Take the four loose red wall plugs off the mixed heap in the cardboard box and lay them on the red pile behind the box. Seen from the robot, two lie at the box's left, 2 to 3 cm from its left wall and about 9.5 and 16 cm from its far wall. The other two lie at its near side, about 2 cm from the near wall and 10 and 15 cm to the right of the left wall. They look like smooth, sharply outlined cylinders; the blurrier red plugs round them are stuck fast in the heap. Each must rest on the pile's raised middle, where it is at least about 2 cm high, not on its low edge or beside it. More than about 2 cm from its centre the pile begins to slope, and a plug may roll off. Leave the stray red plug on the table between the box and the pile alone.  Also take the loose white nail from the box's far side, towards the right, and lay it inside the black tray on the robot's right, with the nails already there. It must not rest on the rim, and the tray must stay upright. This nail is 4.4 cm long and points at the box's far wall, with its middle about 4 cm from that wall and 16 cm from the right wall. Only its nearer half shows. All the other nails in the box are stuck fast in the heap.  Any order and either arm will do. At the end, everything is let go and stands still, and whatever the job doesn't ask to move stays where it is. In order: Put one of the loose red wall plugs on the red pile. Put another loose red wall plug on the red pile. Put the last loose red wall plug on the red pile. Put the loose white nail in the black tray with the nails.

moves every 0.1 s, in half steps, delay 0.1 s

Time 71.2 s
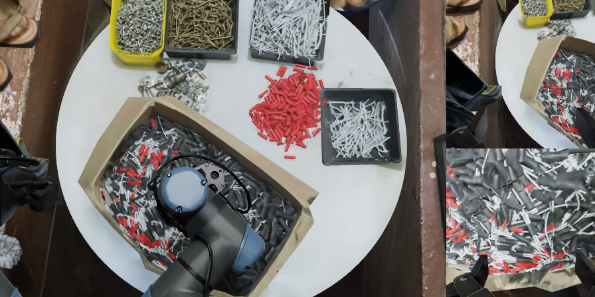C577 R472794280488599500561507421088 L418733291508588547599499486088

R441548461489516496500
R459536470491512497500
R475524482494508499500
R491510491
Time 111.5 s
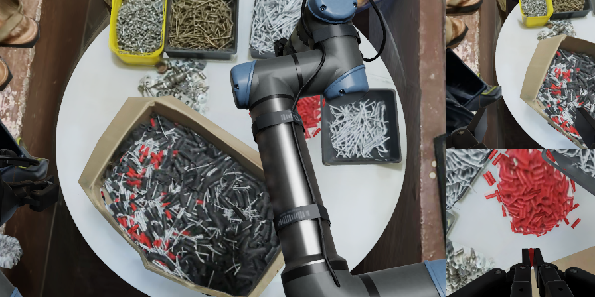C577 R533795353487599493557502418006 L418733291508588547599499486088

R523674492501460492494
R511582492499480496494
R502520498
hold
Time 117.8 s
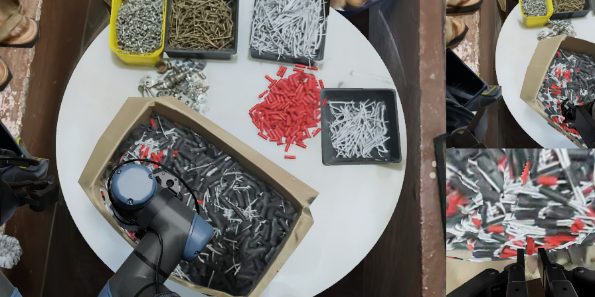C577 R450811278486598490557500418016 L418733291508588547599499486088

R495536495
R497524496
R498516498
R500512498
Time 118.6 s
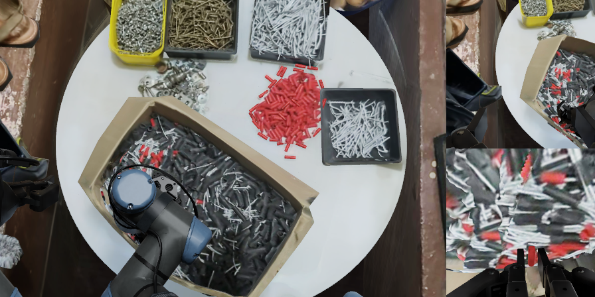C577 R449817277485598490557500418016 L418733291508588547599499486088

R502504500500500500484
R502504500500500500484
R502504500500500500485
R504504497500500498494
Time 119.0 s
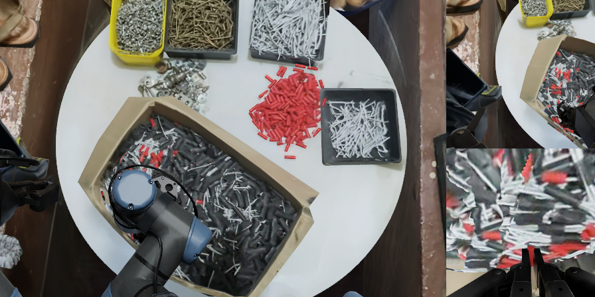C577 R449817277485598491557501418006 L418733291508588547599499486088

R502504498500500498494
R502504500500500498494
hold
hold
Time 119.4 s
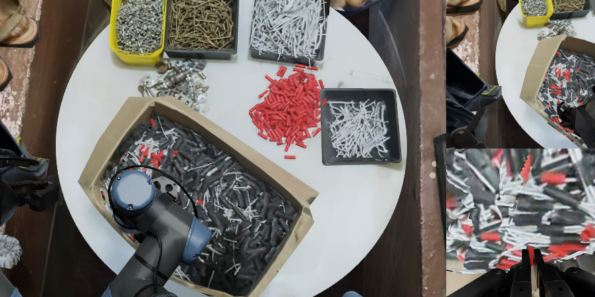C577 R449817277486599490557500417006 L418733291508588547599499486088

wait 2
R504490501
R507478505
R509468509
R506464511
R507464509
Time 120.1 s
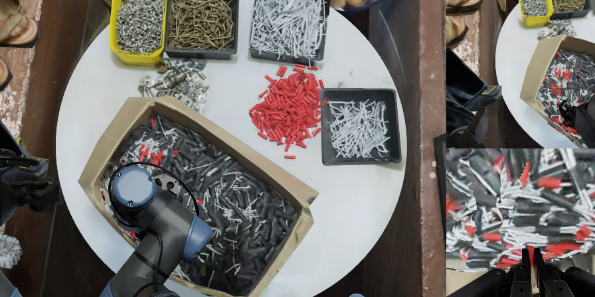C577 R450814278487599490557499417006 L418733291508588547599499486088

R505464509
R507464509
R505466509
R503476506
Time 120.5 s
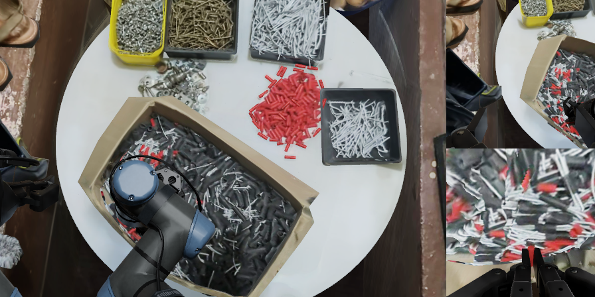C577 R452809279487599490556499417006 L418733291508588547599499486088

R500488502
R498496500
R498496500
hold
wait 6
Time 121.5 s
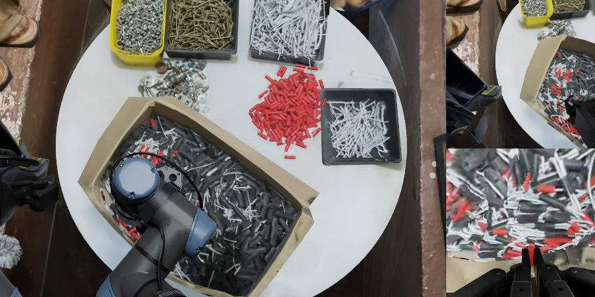C577 R452806280486599490556500417006 L418733291508588547599499486088

hold
R506494515
R527482555
R559464608
R602448658
R643432688
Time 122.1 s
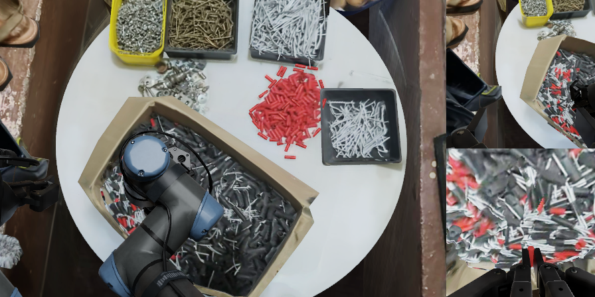C577 R458801292486599491557500418006 L418733291508588547599499486088

R685422700500502498494
R720418690
R745420666
R749426633
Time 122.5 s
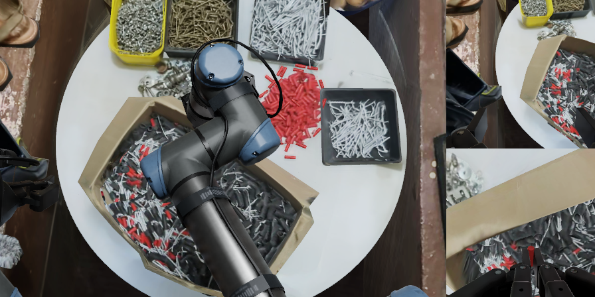C577 R492787327486599491556500417006 L418733291508588547599499486088

R731436596
R688450562498500500494
R625470533
R557490513
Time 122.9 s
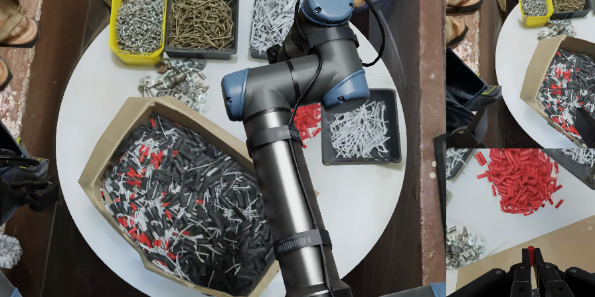C577 R533774344486599491556500417006 L418733291508588547599499486088

R514502502
R500506500
R500506500
hold
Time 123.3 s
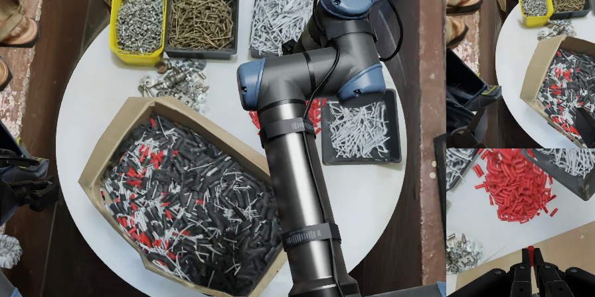C577 R535774345486599490556500417006 L418733291508588547599499486088

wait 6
R501522506500496500494
R505578517502488498494
R513652528505478495494
R520706527505472493494
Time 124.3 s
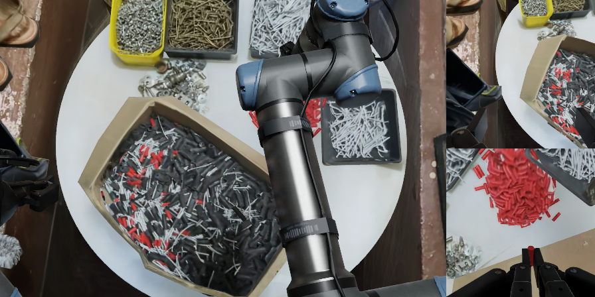C577 R535783347487599490559500420006 L418733291508588547599499486088

R523720517505470493494
R523694503503474495494
R519632495504482497494
R511560494502492498494
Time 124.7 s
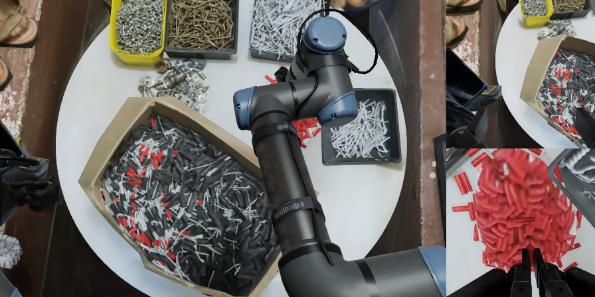C577 R539819349492599492572500431006 L418733291508588547599499486088

R504516499
hold
hold
hold
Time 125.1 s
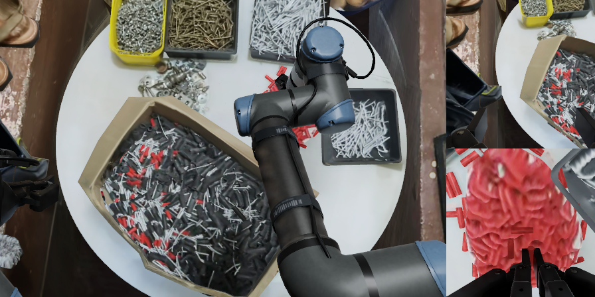C577 R540824349493599492574499433006 L418733291508588547599499486088

hold
R500504500
R500508500
R500512500
R500512498
R500512498
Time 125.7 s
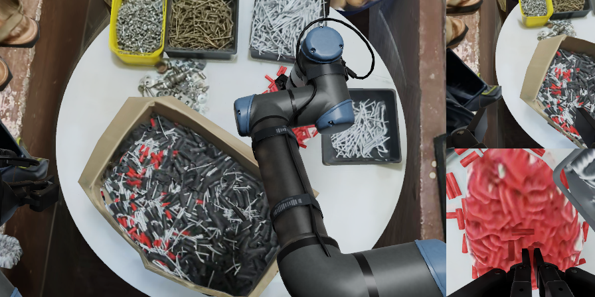C577 R540825349493599492574500432006 L418733291508588547599499486088

R500508498
R500508500
R500506500500500500514
R500506500500500500510
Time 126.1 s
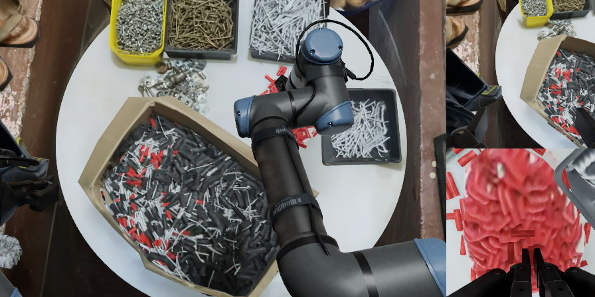C577 R540826349493599492574500432006 L418733291508588547599499486088

R500502498500500500510
R502500498
R502488498
R500476500
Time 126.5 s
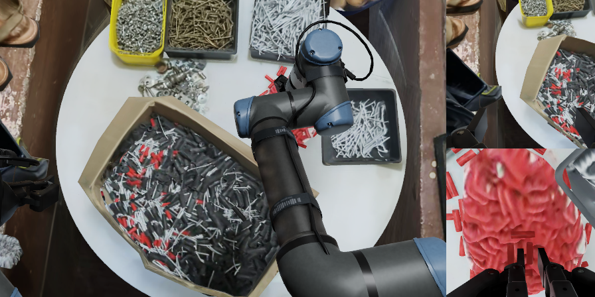C577 R540827349493599492574499432016 L418733291508588547599499486088

R500478502
R500486502
R500496500
R500496500
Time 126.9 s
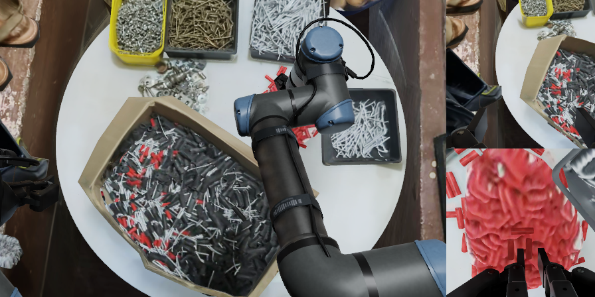C577 R540824349493599492574499432016 L418733291508588547599499486088

R500496500
R500496500
R500496500
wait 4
R495458497506490497500
R486370486520472487500
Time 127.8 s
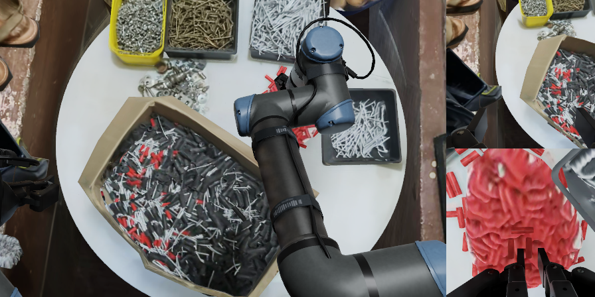C577 R540823349494599492574500433016 L418733291508588547599499486088

R477292471531454479500
R481306467531458479500
R491396479516478487500
R499474492505494495500
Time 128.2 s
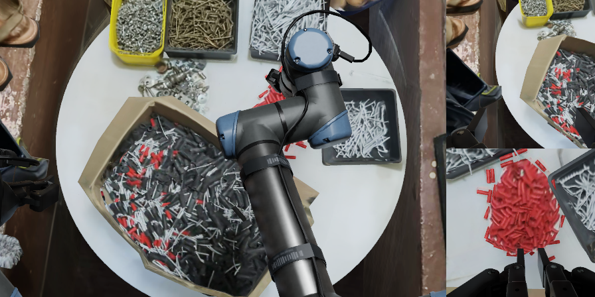C577 R537793345504600508587500451016 L418733291508588547599499486088

hold
hold
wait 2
R472498478
R410488417
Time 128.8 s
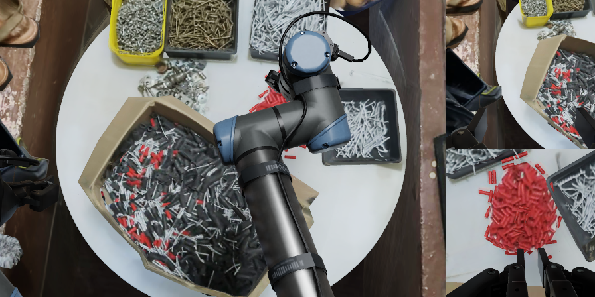C577 R536792344505599509588500452016 L418733291508588547599499486088

R346478340
R327478286
R359490285
R415498341
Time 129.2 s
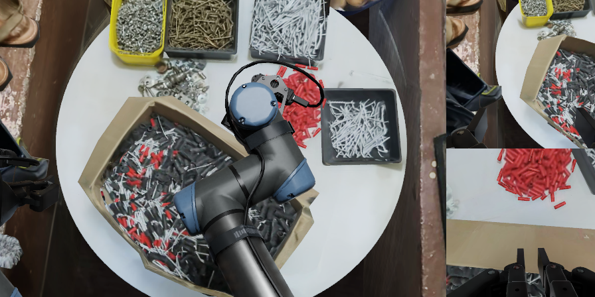C577 R512789316505599509588500452016 L418733291508588547599499486088

R464500423
R491500481
hold
hold
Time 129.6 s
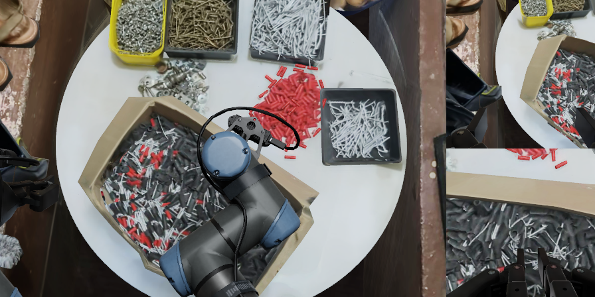C577 R504789301505599509588500452016 L418733291508588547599499486088

hold
R501526506
R502586514
R508638515498502500500
R510630511
R507570503
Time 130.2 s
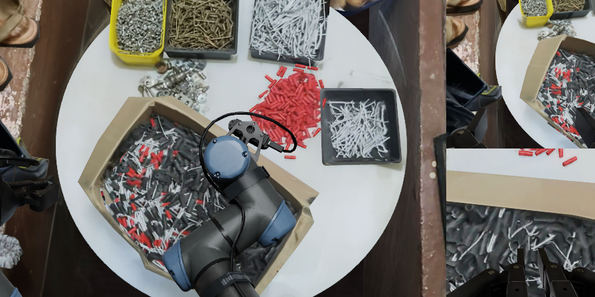C577 R505805303505599509588500452016 L418733291508588547599499486088

R502518500
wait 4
R500512502
R503524504
R503534506
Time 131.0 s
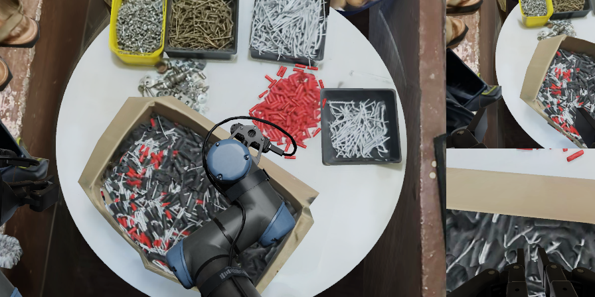C577 R505811303505599509588500452016 L418733291508588547599499486088

R503534504
R501528504
R500522502
R500512502
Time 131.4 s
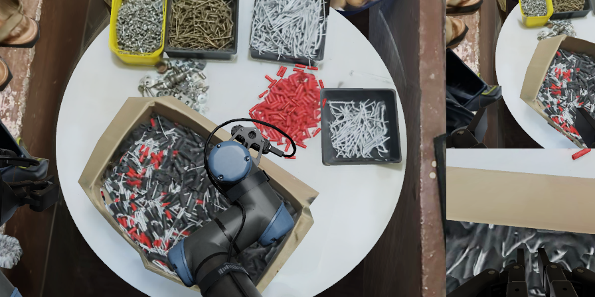C577 R505816304505599509588500452016 L418733291508588547599499486088

R500508500
R500504500
hold
R500504500500500500484
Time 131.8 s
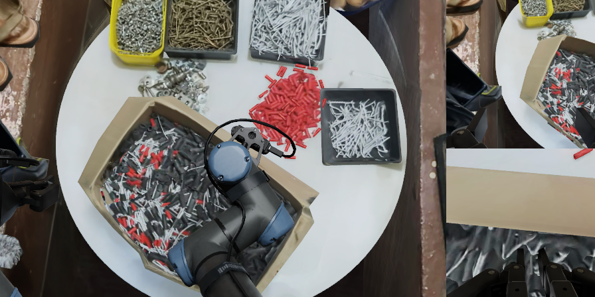C577 R505817304505599509588500452016 L418733291508588547599499486088

R500504500500500500484
R500504500500500500485
R502504498
R502504498
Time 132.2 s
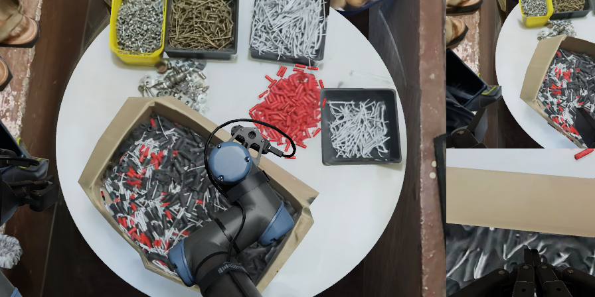C577 R505817304505599509588500452001 L418733291508588547599499486088

R502504498
R502504498
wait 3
R502490498
R499478496
R499468496
R496466499
R496466499
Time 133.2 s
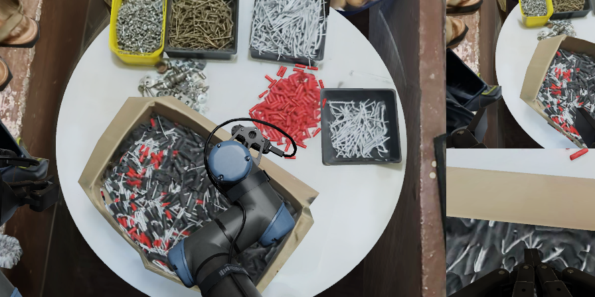C577 R506814303505599509588500452001 L418733291508588547599499486088

R496464499
R498472498
R498472498
R496472499
